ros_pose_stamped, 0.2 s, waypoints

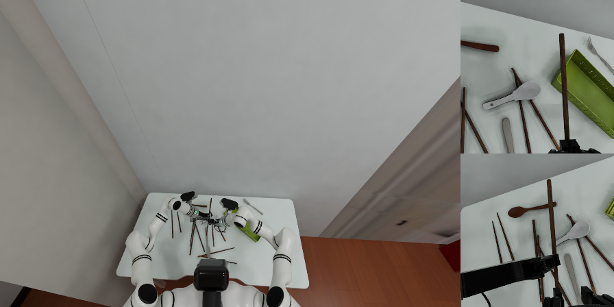R 396 44 228, 26 47 -84, -4 -87 -50, 29. L 445 83 188, 16 -45 -88, -4 -89 45, 5. Camera -73 -64 1306, 70 1 -72, 1 -100 0
right_pose: {position: {x: 0.3959, y: 0.0441, z: 0.2278}, orientation: {x: -0.958, y: 0.053, z: -0.122, w: 0.254}}
right_gripper: {position: 0.0287}
left_pose: {position: {x: 0.4452, y: 0.0835, z: 0.1884}, orientation: {x: 0.970, y: 0.001, z: 0.082, w: 0.230}}
left_gripper: {position: 0.0050}

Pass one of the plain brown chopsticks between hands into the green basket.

right_pose: {position: {x: 0.3937, y: 0.0455, z: 0.2280}, orientation: {x: -0.958, y: 0.052, z: -0.120, w: 0.254}}
right_gripper: {position: 0.0278}
left_pose: {position: {x: 0.4463, y: 0.0673, z: 0.2003}, orientation: {x: 0.966, y: -0.003, z: 0.081, w: 0.244}}
left_gripper: {position: 0.0000}
